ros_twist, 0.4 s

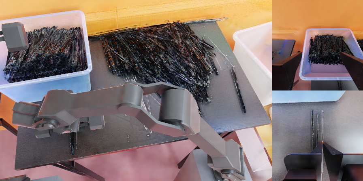R 209 136 31, 39 0 -92, -1 -100 0, 0. L 358 273 269, 75 2 -66, 2 -100 -1, 86. Camera -121 -2 708, 52 -8 -85, -18 -98 -1

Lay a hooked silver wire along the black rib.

right_twist: {linear: {x: 0.004, y: -0.001, z: -0.022}, angular: {x: 0.00, y: 0.00, z: 0.00}}
right_gripper: {position: 0.000}
left_twist: {linear: {x: 0.000, y: 0.000, z: 0.000}, angular: {x: 0.00, y: 0.00, z: 0.00}}
left_gripper: {position: 0.086}
